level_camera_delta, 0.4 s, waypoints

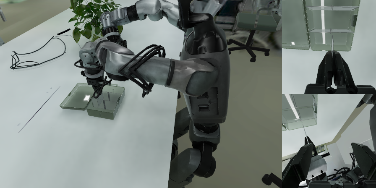R -94 376 636, 22 67 -71, 93 -35 -5, 65. L -156 448 530, 2 100 8, 97 0 -23, 1. Camera 563, 0 65 76, 100 0 0

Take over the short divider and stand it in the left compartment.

R499499500499499499501 L500506501496498501499
